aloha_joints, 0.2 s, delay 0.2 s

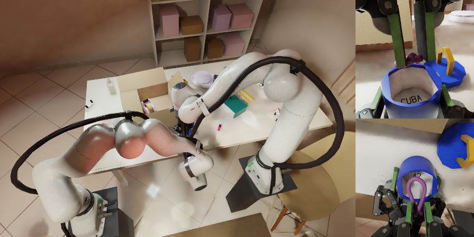R joints 32 11 20 -134 5 135 34, 269 -98 98, -21 -6 -98, 28 -96 0, 14. L joints -62 60 -29 -102 107 82 -151, 281 -95 22, 98 0 -18, 0 -100 -1, 70. Camera -306 84 1084, 57 -13 -81, -23 -97 0
[-1.076, 1.041, -0.498, -1.777, 1.870, 1.432, -2.631, 0.82, 0.556, 0.199, 0.349, -2.342, 0.088, 2.350, 0.590, 0.17]

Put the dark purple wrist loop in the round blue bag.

[-1.076, 1.041, -0.498, -1.777, 1.870, 1.432, -2.631, 0.35, 0.572, 0.282, 0.331, -2.341, 0.062, 2.430, 0.602, 0.00]
